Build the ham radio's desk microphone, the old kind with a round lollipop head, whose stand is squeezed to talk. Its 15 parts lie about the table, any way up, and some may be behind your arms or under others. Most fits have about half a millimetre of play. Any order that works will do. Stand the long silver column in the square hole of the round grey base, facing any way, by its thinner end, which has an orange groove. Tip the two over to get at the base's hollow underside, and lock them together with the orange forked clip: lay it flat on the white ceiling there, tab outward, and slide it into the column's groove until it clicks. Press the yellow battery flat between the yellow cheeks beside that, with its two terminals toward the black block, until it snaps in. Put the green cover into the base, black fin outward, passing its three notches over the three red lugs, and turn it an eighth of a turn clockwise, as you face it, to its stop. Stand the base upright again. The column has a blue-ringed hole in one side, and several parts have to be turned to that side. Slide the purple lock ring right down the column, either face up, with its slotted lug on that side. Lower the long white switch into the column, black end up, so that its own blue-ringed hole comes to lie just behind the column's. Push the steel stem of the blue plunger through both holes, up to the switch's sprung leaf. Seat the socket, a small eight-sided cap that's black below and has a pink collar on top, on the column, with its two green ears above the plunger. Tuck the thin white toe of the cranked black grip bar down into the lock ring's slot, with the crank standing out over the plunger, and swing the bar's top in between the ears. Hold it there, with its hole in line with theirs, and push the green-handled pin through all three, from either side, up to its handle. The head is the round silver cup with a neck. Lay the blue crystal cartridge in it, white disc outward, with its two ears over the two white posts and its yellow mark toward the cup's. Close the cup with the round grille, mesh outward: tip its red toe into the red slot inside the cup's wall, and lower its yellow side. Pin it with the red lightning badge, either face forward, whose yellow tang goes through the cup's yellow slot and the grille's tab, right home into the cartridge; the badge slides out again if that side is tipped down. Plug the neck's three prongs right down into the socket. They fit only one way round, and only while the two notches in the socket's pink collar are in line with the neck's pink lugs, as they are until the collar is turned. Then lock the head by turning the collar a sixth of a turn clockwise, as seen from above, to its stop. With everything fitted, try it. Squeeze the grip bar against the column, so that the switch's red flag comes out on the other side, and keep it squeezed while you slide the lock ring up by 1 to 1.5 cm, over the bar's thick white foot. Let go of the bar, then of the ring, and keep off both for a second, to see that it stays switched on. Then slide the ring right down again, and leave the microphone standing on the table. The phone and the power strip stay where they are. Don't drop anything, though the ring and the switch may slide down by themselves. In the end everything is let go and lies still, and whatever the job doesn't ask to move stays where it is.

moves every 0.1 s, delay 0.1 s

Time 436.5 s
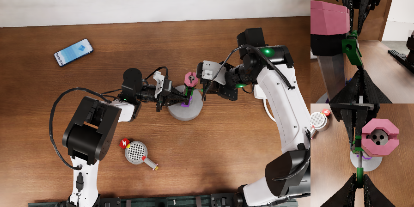C569 R540678330449586507514500599009 L528690327599500483483493402006

R496501499
R497501499
R498501499
R498501499
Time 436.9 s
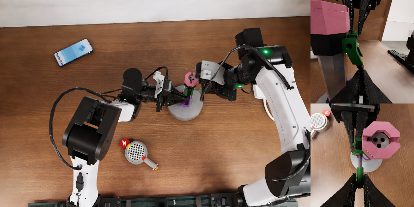C569 R539678330449586507514500599009 L528690327599500483483493402006

R498501499
R499501499
hold
R499501499
hold
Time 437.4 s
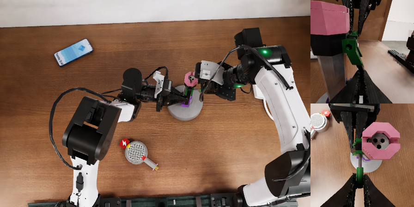C569 R538679330449586508514500599009 L528690327599500484484493402006

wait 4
R498499500
R494499500
R494499500
R493499501
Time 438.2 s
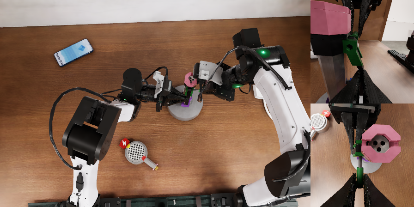C569 R538679330449586507514500599009 L528690327599500483483493402006

R492499501500501500492
R493499501
R492499501
R492499501
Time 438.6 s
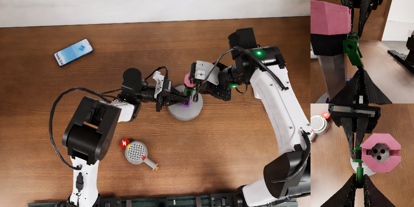C569 R535679330449586508514499599009 L528690327599500483483493402006

R493499501
R496499501
R498499501
R498499501
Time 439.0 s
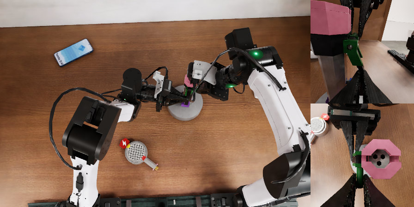C569 R534679330449586508515499599009 L528690327599500483483493402006

R498499501
R498498501
R498499501
R499498501
R499499501
R499498501
R499498501
R499498501
R499499502
R499499502
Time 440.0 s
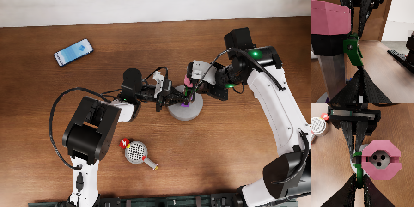C569 R534679330450586508515499599009 L528690327599500483483493402006

hold
hold
hold
R499499501501500501514 L500499500500500500514
R500498501501500500510 L500498500501500500509
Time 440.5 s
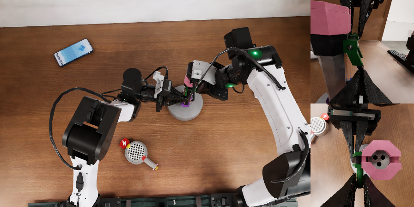C569 R534679330450586508515500599010 L528690327599500483483493402007

R505493501501501500507 L492501498499500500506
R511491500 L486504497498500501500
R512492500 L486505496497500501500
R512492499 L485501499
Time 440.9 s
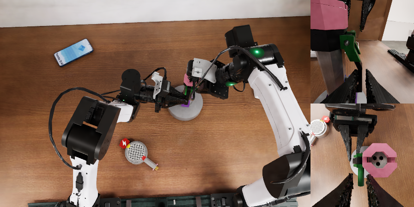C569 R533676330449585509515499599019 L526691327599500484484492402015

R512492498 L486497500
R511493498 L486495501501502499500
R511494498 L487494500
R511495498 L489494499502502499500
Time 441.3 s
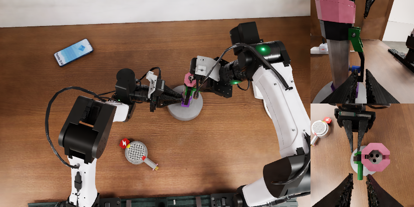C569 R535672330448585509515498599019 L522692328599500486486491401015

R511495498 L490495499
R511496497499500498500 L490495500
R510497498 L491495500
R508500499 L493495499
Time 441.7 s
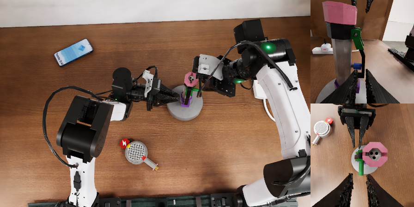C569 R536669330448585509514498599019 L519691329599500486486492401015

R508504500 L496495498
R507506499 L497495498
R507506499 L497495498
R507506499 L497495498
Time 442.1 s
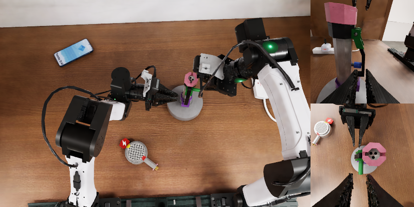C569 R536668330448585510514497599019 L519691329599500485485492401015

R506506499 L498495499
R505505499 L499495499
R504505499 L499496499
R503504499 L500497500
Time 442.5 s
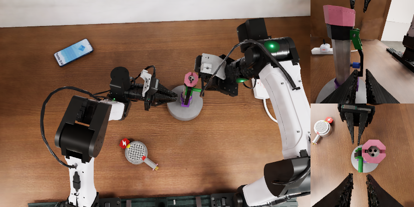C569 R537669330449585509514498599019 L518691328599499484484492402015

R502504499
R502504499
R501503499
R501503499
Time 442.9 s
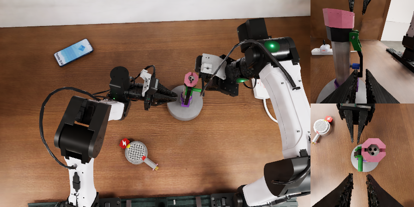C569 R538669330449586509515498599019 L518690328599499484484493402015

R500502499
hold
hold
hold
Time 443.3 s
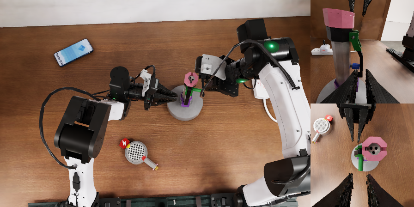C569 R538670330450586509515498599019 L518690328599499484484493402015

hold
R492491491499502498500 L493500500498496503500
R484482482499504496500 L486500499496493505500
R478473477499506495500 L480496500501489505500
R482470483503506496500 L485497501506491503500
R483477482504509495500 L485503500503491504500
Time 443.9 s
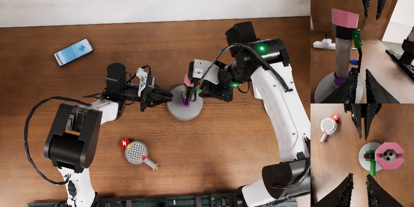C569 R534669324454589503515504599019 L514688328599503490490483402015

R482488476502511493500 L484507499498490506500
R478498468498511492500 L480506498496488507500
R485500478499511494500 L485503500500490505500
R485504481499512493532 L485504500499490506500
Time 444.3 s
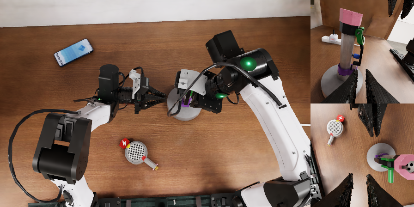C569 R527668314462592503520505598019 L508688327600509499501480402015

R481506480500513493532 L482508499495489507500
R476509474500514492515 L479507499494488508500
R485502483502512495500 L485505501498491506500
R487505486502513495500 L486506500498491506500
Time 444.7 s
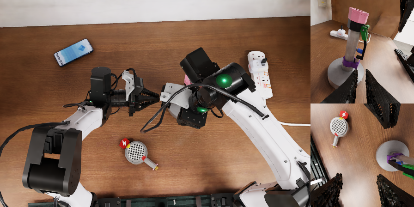C569 R520673306472596501527507596050 L503687327598516509513475404015

R484510486502513494500 L484509498495490506500
R478516479501512493500 L479509498493488507500
R483511485501511495500 L484507499495491506500
R484514487501512495500 L484507499495491506500
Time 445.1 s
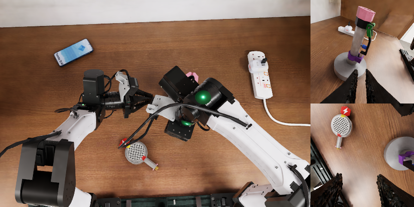C569 R514679299480598501535506594050 L498687327596522518524472407015

R482519487501512494500 L482509498494490507500
R478526482499512493500 L479508498493488508500
R484520488500510494500 L484507499495491506500
R484520489500511495500 L484508499495491506500
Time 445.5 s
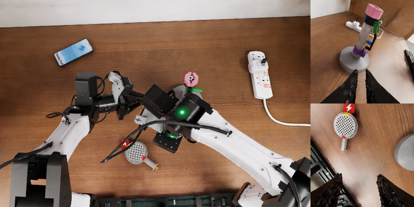C569 R508686293487599500542505591050 L492686326592529526535469412015

R482522488501511496500 L482511498493490507500
R478529483500510495500 L478510498492488508500
R485521488501509496500 L484508499495491506500
R486522490501509496500 L483505502496490506500
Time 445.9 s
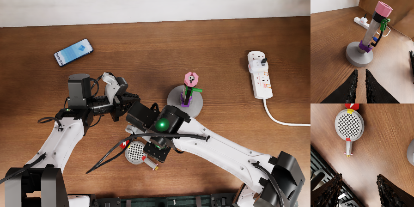C569 R503694287494600499548504588050 L487686326587537533546466418015

R485525490502509497500 L481503503494489506500
R482532486501508496500 L477499505494487507500
R483536487500508496500 L475499504493486508500
R483536490501508497500 L472499505493484509500
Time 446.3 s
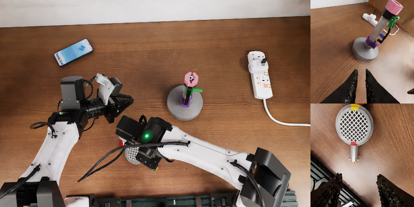C569 R499704282499600498553502585050 L481686325580545539556465425015

R486529493501507498500 L476498506494486508500
R492516496502505499500 L473499506493485509500
R494505499503504501500 L469500505491483510500
R495499501503502502500 L464500505491480511500
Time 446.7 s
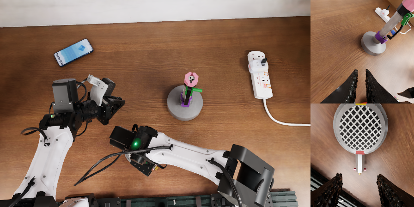C569 R496713280502600497558501582050 L473687323570556545569464438015

R495498501503501502500 L462498506491479512500
R495498502503501502500 L461499505490479512500
R495498502503501502500 L461499505490479512500
R496497501 L460502505489478513500
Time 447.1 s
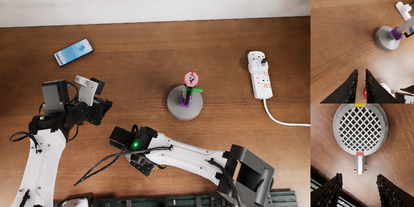C569 R495714280501600498558501581050 L462687322553569549584466456015

R498497501 L460505505488478513500
R498497501 L459504505488478513500
R499498501 L458502504489478513500
R499498501 L458501504489478513500
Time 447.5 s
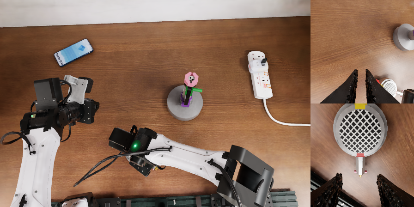C569 R495714280501600499559500581050 L452687320534581548594474478015

R499498500 L458503503488477513500
R500498500 L460504503488478512500
R500498500 L463505503490480511500
R500498500 L468505504491483510500
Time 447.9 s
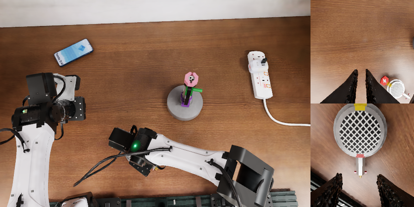C569 R495714280501600500559500581050 L441686319515589544599484498015

R500498500 L477505504493488507500
R500498500 L480505504494489506500
L482504503495490505500
L482504503495490505500
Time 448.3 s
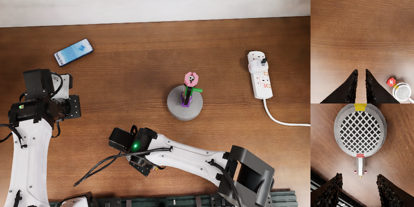C569 R495713280501600500559500581050 L435685319504592540599492509015

L483504504495491504500
L484505504495491504500
L484505504495491504500
L485504503495492504500
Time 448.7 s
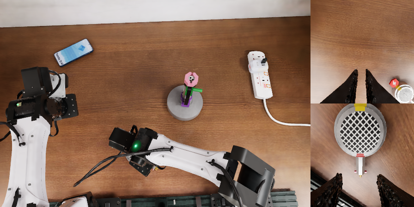C569 R495713280501600500559500581050 L432685318499593537599495516015

L488504504496493503500
L491505505497495502500
L493506505498496501500
L494506505498497501500
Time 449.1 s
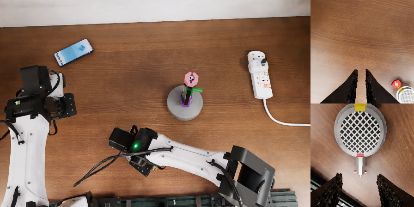C569 R495713280501600500559500581050 L430684318495593536598498519015

L495506505498497501500
L495506505498497501500
L496505504498497500500
L497502504
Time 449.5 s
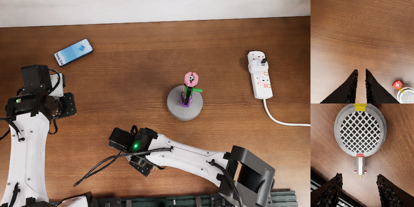C569 R495713280501600500559500581050 L429686318494594533598499521015

L498499503
L499499502
hold
hold
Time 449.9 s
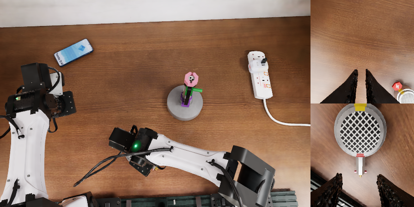C569 R495713280501600500559500581050 L429686319494594533597499522015

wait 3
R499508500
R499517500
R501515499
R503518499
R501519499
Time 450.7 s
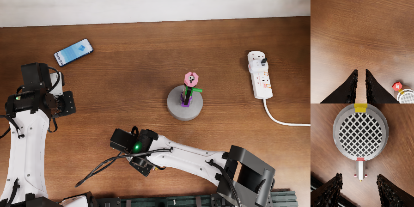C569 R494716280498600501559500581050 L429686319494594533597499523015

R502520499498500497500
R503521499498500496500
R504522499498500496500
R504522498498500496500
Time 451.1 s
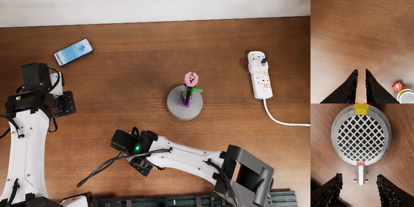C569 R493718281497600501559501581050 L429686319494594533597499523015

R504520498498500496500
R504520498498500496500
R504520498498500496500
R504518498498500496500
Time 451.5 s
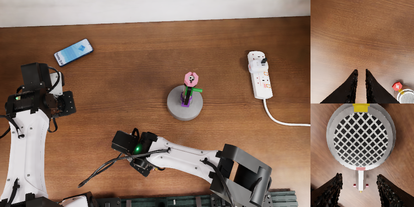C569 R493721281497600502559501581050 L429686319494594533597499523015

R504516498498500496500
R504513499498500496500
R504513499498500496500
R504513499498500496500
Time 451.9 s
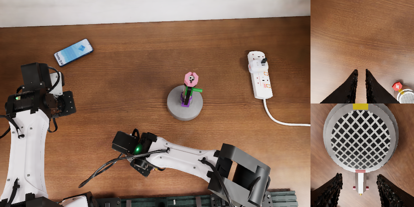C569 R494722280497600501559501581050 L429686319494594533597499523015

R504512499498500496500
R503509499498500497500
R501504500
hold
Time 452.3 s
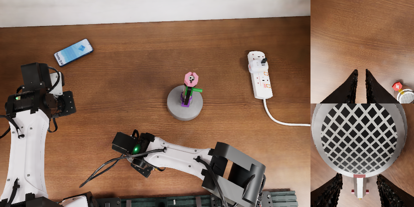C569 R495725280500600500559500581050 L429686319494594533597499523015

hold
R499500500500500500460
R499499500500500500460
R499499500500500500478
